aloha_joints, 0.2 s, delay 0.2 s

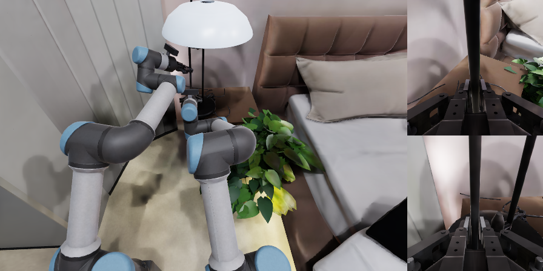R joints -169 -44 78 -193 -102 4, 856 7 488, 93 -2 -36, -2 -100 0, 12. L joints -195 -47 49 -144 -126 25, 868 12 659, 46 -73 -50, -84 -54 0, 12. Camera -105 -23 1187, 68 -3 -73, -4 -100 0
[-3.398, -0.817, 0.863, -2.513, -2.199, 0.434, 0.14, -2.943, -0.765, 1.370, -3.370, -1.779, 0.078, 0.14]

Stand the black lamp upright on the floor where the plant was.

[-3.403, -0.939, 1.053, -2.602, -2.166, 0.412, 0.00, -2.926, -0.836, 1.477, -3.428, -1.774, 0.069, 0.00]
